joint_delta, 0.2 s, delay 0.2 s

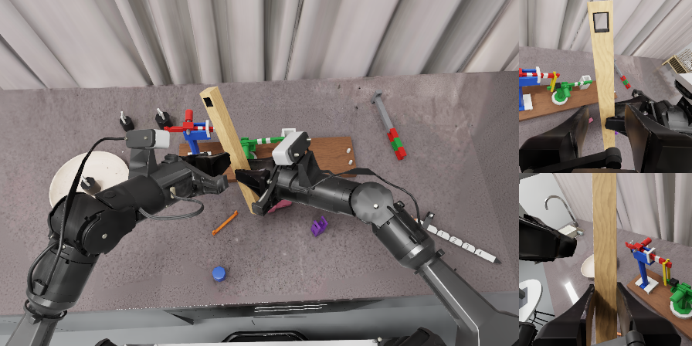R joints 34 78 -72 66 33 -50, 299 26 277, 43 86 -28, 80 -51 -33, 22. L joints -28 70 -90 -15 55 -18, 287 76 327, 63 -59 -51, -37 -80 47, 40. Camera 2 9 852, 45 -1 -89, -3 -100 0

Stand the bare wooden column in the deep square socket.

R498500499500500499478 L517531438494538476499
